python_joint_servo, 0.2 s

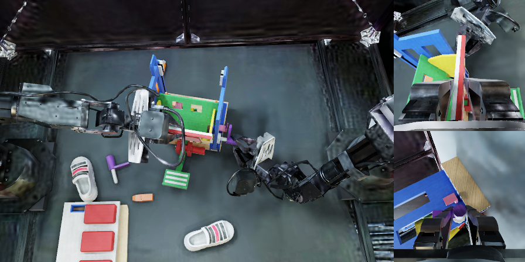R joints 22 18 56 75 -68 -82, 57 -120 67, 69 65 -30, -48 11 -87, 17. L joints 4 -10 34 13 16 8, 42 28 194, 10 -76 -65, -94 14 -31, 11. Camera -231 -17 837, 39 0 -92, -3 -100 -1
right.servo_j([0.384, 0.309, 0.973, 1.301, -1.189, -1.426])
right.gripper.move(0.017)
left.servo_j([0.072, -0.167, 0.597, 0.226, 0.274, 0.147])
left.gripper.move(0.011)

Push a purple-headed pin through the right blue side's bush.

right.servo_j([0.384, 0.308, 0.973, 1.302, -1.187, -1.428])
right.gripper.move(0.000)
left.servo_j([0.072, -0.167, 0.597, 0.225, 0.275, 0.148])
left.gripper.move(0.000)
